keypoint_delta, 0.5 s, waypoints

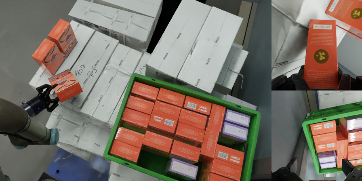R 365 841 -50, 23 88 41, -87 -1 50, 88. L -392 1172 446, 57 40 72, -23 -76 60, 61. Camera 1271, 0 93 36, 100 0 0

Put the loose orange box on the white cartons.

R500500500504500498496500502 L481465540484564478507473504
